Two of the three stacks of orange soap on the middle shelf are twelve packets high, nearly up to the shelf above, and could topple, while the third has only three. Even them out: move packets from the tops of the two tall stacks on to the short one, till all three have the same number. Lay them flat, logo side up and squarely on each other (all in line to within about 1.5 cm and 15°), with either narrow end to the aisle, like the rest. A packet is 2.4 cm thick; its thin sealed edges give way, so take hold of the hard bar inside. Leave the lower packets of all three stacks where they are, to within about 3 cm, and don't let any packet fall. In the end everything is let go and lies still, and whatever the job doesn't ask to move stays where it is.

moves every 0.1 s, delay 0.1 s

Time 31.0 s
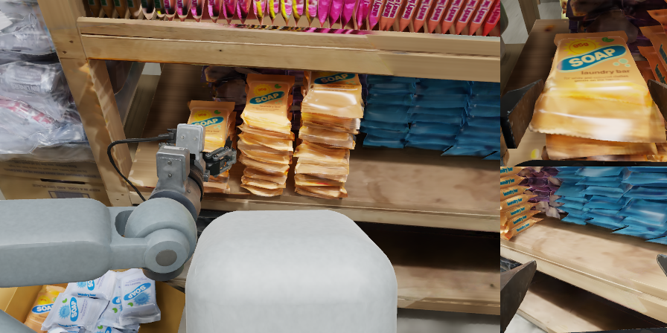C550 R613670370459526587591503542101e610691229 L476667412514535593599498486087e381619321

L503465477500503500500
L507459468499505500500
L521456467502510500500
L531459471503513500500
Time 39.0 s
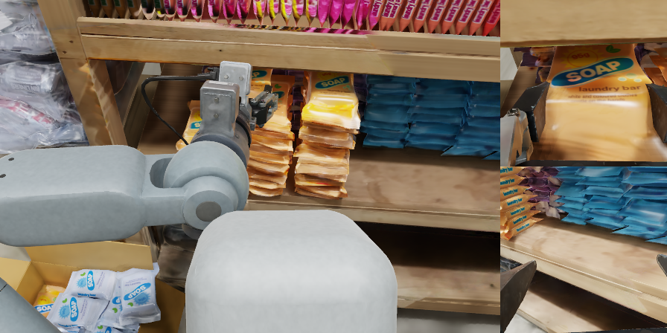C550 R613670370459526587591503542101e610691229 L494634410516530594599498484067e394606327

L476520509499499500490e481514490
L470526511e479517488
L481516506
L485520505
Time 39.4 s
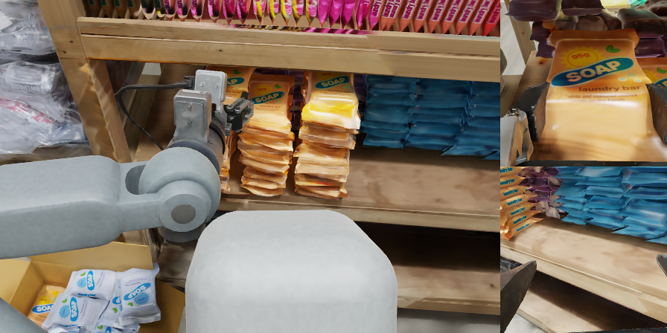C550 R613670370459526587591503542101e610691229 L485640414515530594599498485067e387612324

L484528507499500501490
L481535508497499501490
L489524505
L494521502
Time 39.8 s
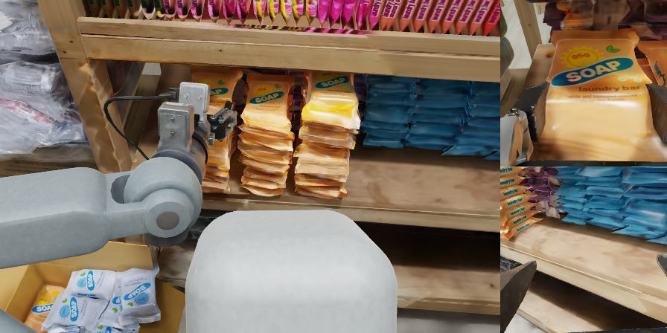C550 R613670370459526587591503542101e610691229 L479649417514531594599499486067e383617323

L497520501
L498523500
L499518500498500500490e500500500
L499515500e500499498
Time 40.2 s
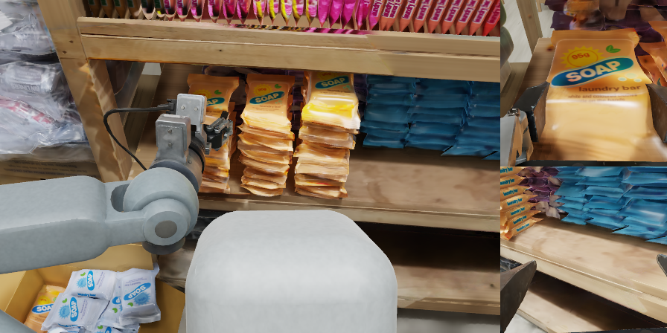C550 R613670370459526587591503542101e610691229 L478655417514532594599499486067e382620323

L499509500
L500508499
L500508499
L500509499
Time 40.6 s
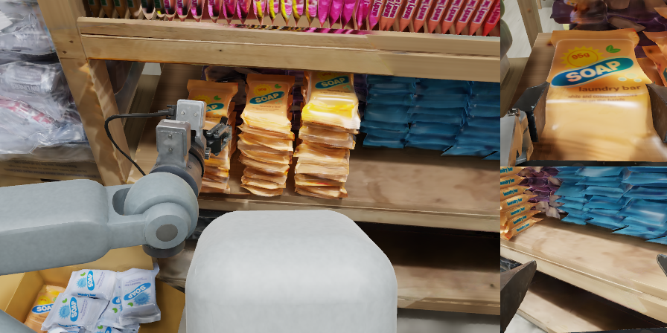C550 R613670370459526587591503542101e610691229 L477657417514532594599499486067e382619323

L500509499
L501509499
L500509500
L500507500499500500522
